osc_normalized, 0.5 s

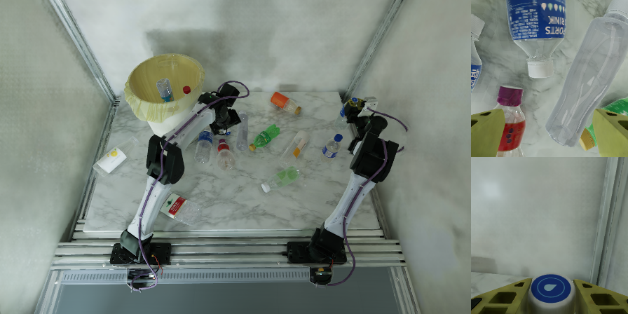R 571 -521 161, 99 11 9, 11 -99 2, 29. L 482 11 113, 36 -14 -92, 36 -89 27, 64. Camera -168 -10 963, 51 -2 -86, -1 -100 1

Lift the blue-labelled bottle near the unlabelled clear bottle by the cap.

[-0.002, 0.001, -0.001, -0.003, 0.002, 0.003, 1.00, -0.001, -0.001, -0.003, -0.001, 0.006, 0.002, -0.40]
